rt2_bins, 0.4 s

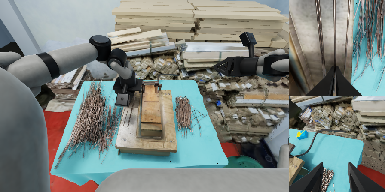R 542 -236 212, 73 46 -51, 38 -89 -26, 37. L 473 122 96, 0 0 -100, 12 99 0, 2. Base. Camera 64 60 530, 70 0 -71, 0 -100 0

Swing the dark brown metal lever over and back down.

0 133 149 108 135 142 129 152 119 123 157 124 130 129 255 128 128 128
